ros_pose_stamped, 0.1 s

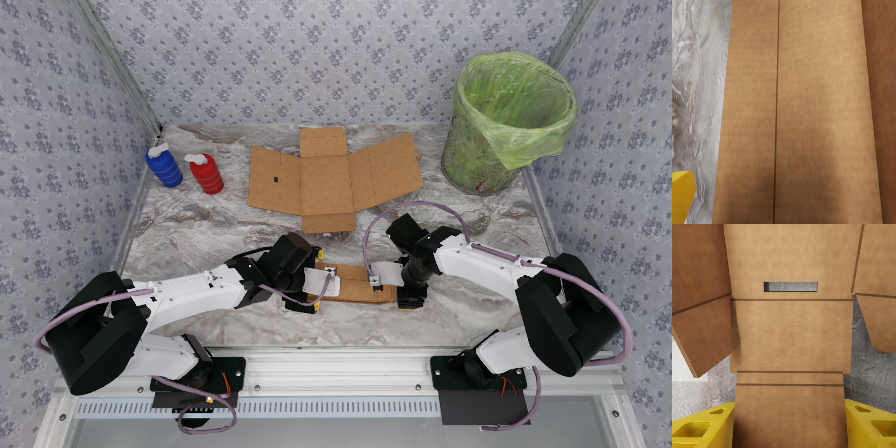R 185 -156 20, -1 15 -99, 100 -3 -1, 49. L 204 48 48, 30 -50 -81, -92 8 -39, 93. Camera -112 -1 853, 50 0 -87, 0 -100 -1
right_pose: {position: {x: 0.1852, y: -0.1558, z: 0.0202}, orientation: {x: -0.715, y: -0.695, z: -0.051, w: 0.057}}
right_gripper: {position: 0.0487}
left_pose: {position: {x: 0.2036, y: 0.0480, z: 0.0477}, orientation: {x: 0.609, y: -0.732, z: 0.302, w: 0.046}}
left_gripper: {position: 0.0930}

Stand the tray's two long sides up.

right_pose: {position: {x: 0.1873, y: -0.1523, z: 0.0203}, orientation: {x: -0.712, y: -0.697, z: -0.058, w: 0.060}}
right_gripper: {position: 0.0363}
left_pose: {position: {x: 0.1877, y: 0.0525, z: 0.0436}, orientation: {x: 0.606, y: -0.727, z: 0.322, w: 0.025}}
left_gripper: {position: 0.0923}
